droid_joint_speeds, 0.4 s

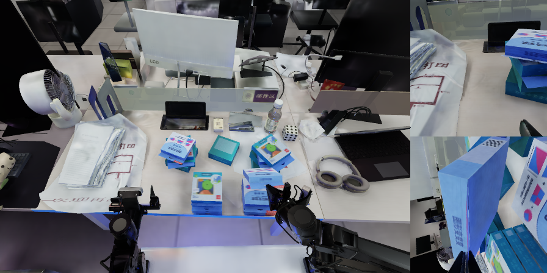R joints 66 34 25 -15 44 112, 210 -143 203, 90 30 -32, -33 0 -94, 2. L joints 4 1 1 -6 0 5, 244 313 142, 99 5 -15, 4 -100 -7, 88. Camera -99 62 858, 63 1 -77, -1 -100 -2

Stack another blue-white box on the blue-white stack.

[0.40, 0.23, -0.14, -0.11, 0.33, 0.56, 1.00, 0.00, 0.00, 0.00, 0.00, 0.00, 0.00, 0.00]
